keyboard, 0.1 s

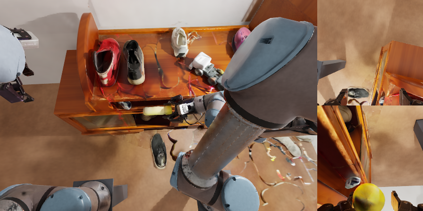R 50 775 318, -82 57 5, -6 0 -100, 63. L -372 429 250, -4 100 -1, -28 0 96, 87. Camera 1420, 2 91 41, 100 -2 0

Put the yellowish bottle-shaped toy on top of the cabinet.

R> d2 r5 w1 j1 x40
